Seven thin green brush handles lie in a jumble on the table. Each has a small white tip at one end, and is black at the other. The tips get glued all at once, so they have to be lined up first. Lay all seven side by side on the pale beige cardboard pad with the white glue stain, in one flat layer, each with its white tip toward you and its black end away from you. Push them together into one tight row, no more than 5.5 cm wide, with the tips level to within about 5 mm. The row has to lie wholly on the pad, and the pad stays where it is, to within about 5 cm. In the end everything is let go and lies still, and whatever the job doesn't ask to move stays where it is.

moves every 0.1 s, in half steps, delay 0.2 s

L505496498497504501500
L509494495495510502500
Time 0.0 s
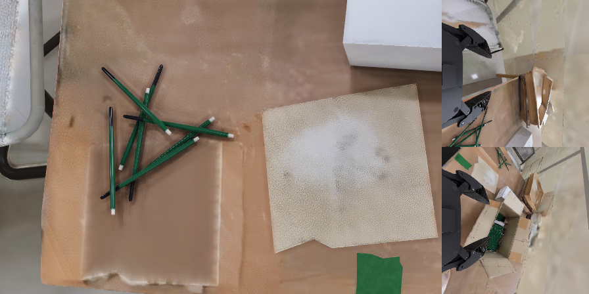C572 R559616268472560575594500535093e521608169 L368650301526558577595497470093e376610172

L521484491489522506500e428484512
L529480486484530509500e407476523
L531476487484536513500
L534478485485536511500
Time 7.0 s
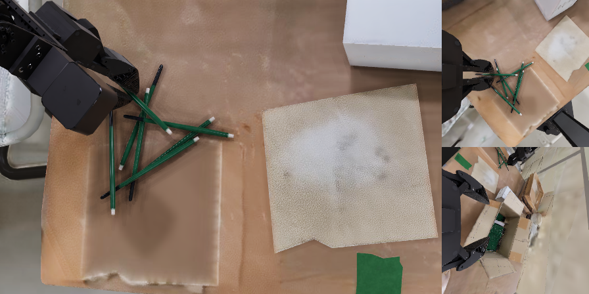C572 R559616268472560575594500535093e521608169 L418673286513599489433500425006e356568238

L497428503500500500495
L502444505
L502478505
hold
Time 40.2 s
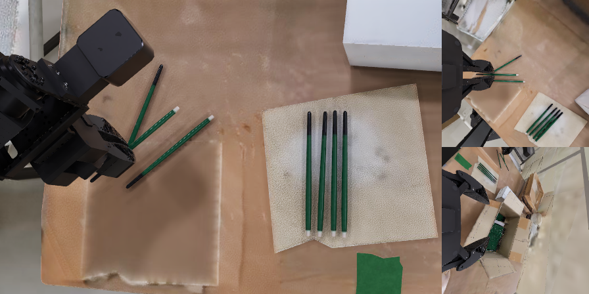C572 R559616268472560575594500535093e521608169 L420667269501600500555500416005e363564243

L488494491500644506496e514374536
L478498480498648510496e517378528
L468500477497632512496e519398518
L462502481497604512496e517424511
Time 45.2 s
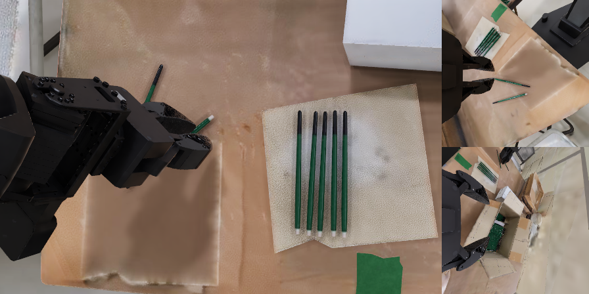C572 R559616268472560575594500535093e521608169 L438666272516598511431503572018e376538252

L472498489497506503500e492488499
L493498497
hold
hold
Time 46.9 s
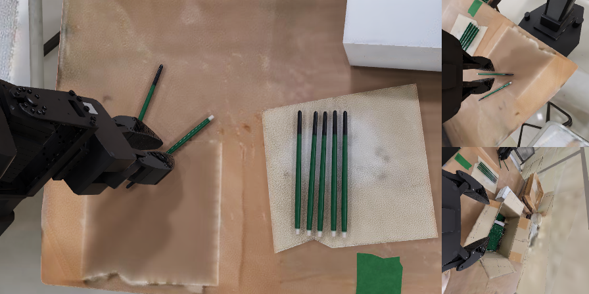C572 R559616268472560575594500535093e521608169 L428673269513599506440503580018e375538252

L504508500500500500483
L504504500500500500486
L507496494500502500491
L506488491
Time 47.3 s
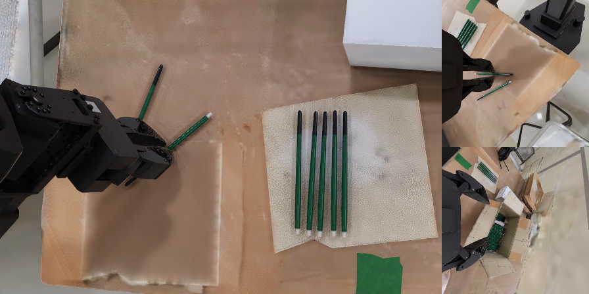C572 R559616268472560575594500535093e521608169 L428675270513599507439503579007e374541252

L504464495e480484496
L503444503e472472495
L509460506
L509484506
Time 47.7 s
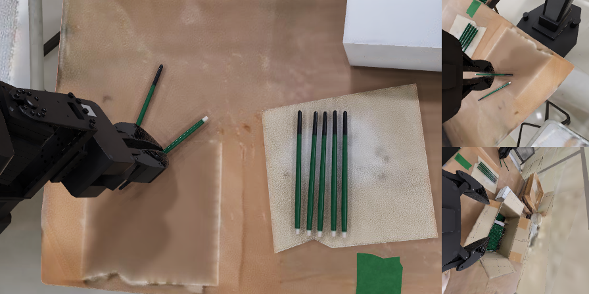C572 R559616268472560575594500535093e521608169 L428671268512599506440503580005e373539251

hold
hold
L502496501497486507496
L500492500492472514496
L505490504490470515496
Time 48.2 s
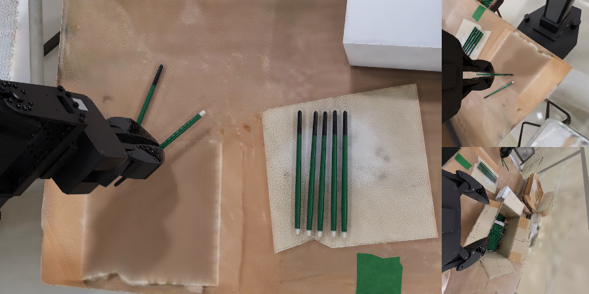C572 R559616268472560575594500535093e521608169 L428667269512599506438503578005e371537251

L504492506490470515496
L504496506494456509496
L505500504499442502496
L498504499500420500496e443536486
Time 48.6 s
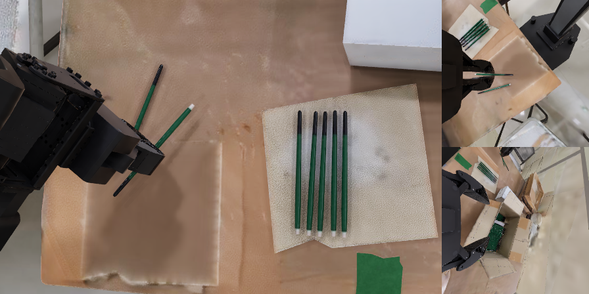C572 R559616268472560575594500535093e521608169 L428665269501600500421501561005e376538252

L500502496500406500496e435542480
L503502493499400497496
L506502491499400497496
L504502491498400499496
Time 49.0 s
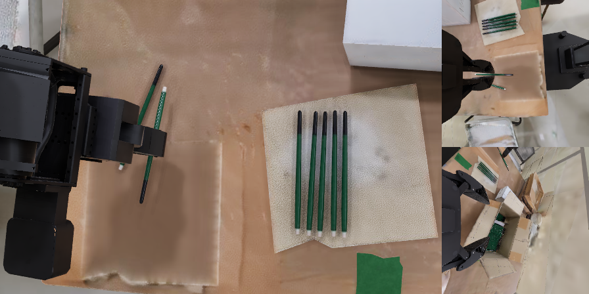C572 R559616268472560575594500535093e521608169 L428665270499600501400499505005e367544249

L504500489499400497496
L506500491499400497496
L507500492499400497496
L511500494499400497496
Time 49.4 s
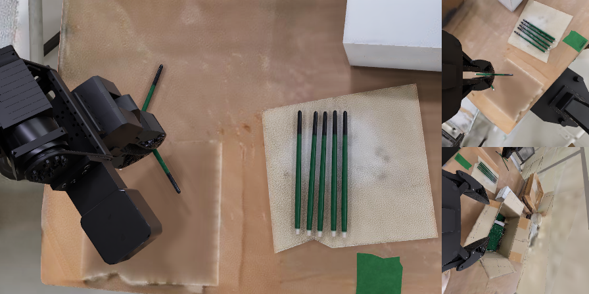C572 R559616268472560575594500535093e521608169 L428665270499600501423500436005e362554246

L516498493500402496496
L517498496500400496496
L515500495499398497496
L516502491498396495496
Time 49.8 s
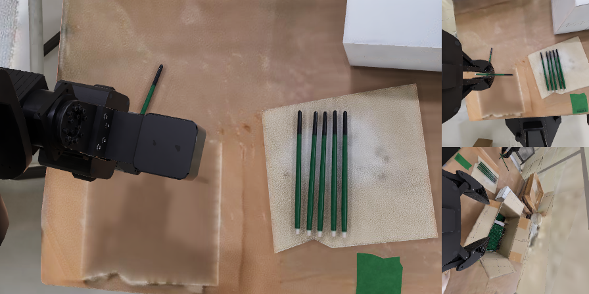C572 R559616268472560575594500535093e521608169 L427665270499600501486501401005e365567242

L507492505502380501496e536524497
L504484501499368502496e519532486
L507476492496356500496e496534477
L514470491493368502496e494524483
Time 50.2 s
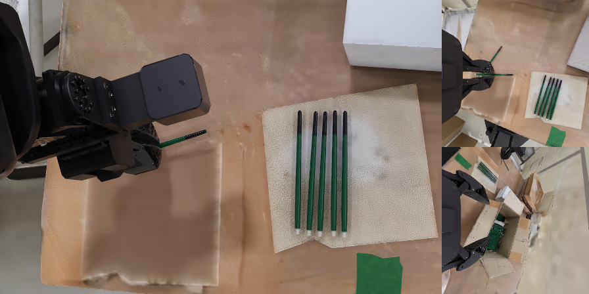C572 R559616268472560575594500535093e521608169 L428669270501600502527502404005e370574240

L509464495489380506496e498516488
L517466496486388514496e515512495
L526474493482398519496
L545486484480418518496
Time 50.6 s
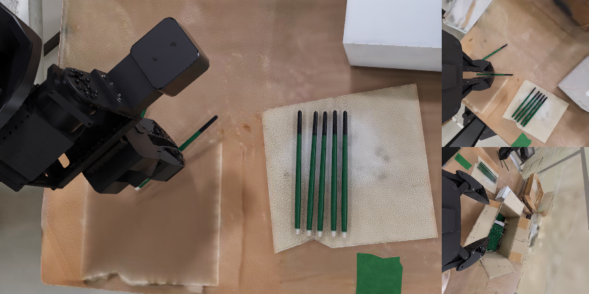C572 R559616268472560575594500535093e521608169 L435668269506600504564499423005e371577239

L564500474482444512496
L556506479491472505496e536492512
L556506484495478502496e530482516
L557504492496474505496
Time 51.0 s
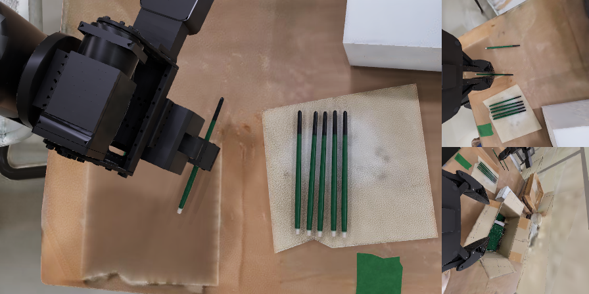C572 R559616268472560575594500535093e521608169 L443665267498600495592500460005e378579238

L550504488497480503496
L551510486496476500496
L557512486493466502496e537496504
L552516484493472502496e536488508
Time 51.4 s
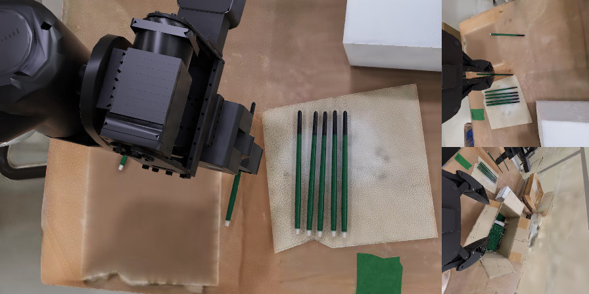C572 R559616268472560575594500535093e521608169 L455666265498600491598500479005e385578240

L526520495497482503496
L512526498499490502496
L512528496
L513522494e522492504
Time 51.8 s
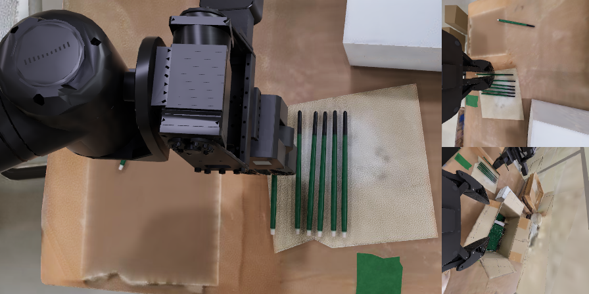C572 R559616268472560575594500535093e521608169 L463669263500599487600500497005e391578240

L512518496e521488506
L504508501501502503514
L500502500499500502506
L500492500
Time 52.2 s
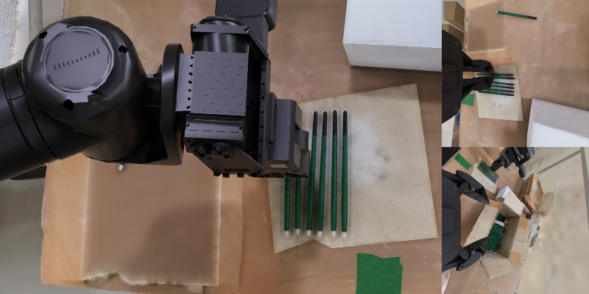C572 R559616268472560575594500535093e521608169 L465673263500599487600500497006e394577241

L501486503
L495464502501502498507
L484446502501500498507e460470521
L488462504500500500506e472472517
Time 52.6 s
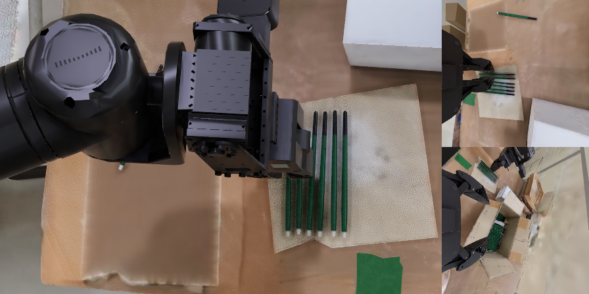C572 R559616268472560575594500535093e521608169 L465671262499599486600500497012e394576241

L491488505
L497502497
L499502497
hold
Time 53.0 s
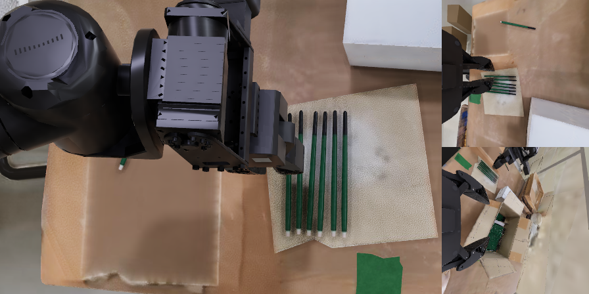C572 R559616268472560575594500535093e521608169 L464665263500599486600500497018e389573244

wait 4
L485504516505504498500e486496503
L446512554517516494500e458480509
L389520589524530493500e425460515
L336518594522538498500e403446515
L307512570514538503500e398442507
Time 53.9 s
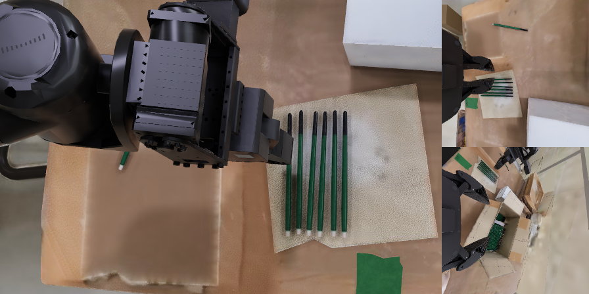C572 R559616268472560575594500535093e521608169 L458667269503600493599497487018e385570244

L317504537504532506500e412448499
L370500513498520506500e441464496
L445496504499508504500e477484497
L489498500
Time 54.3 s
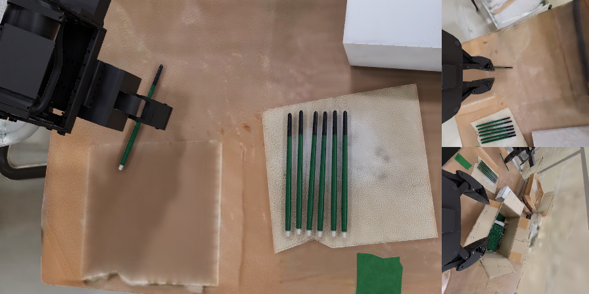C572 R559616268472560575594500535093e521608169 L424669280501600501593499463018e368561246

hold
hold
hold
hold
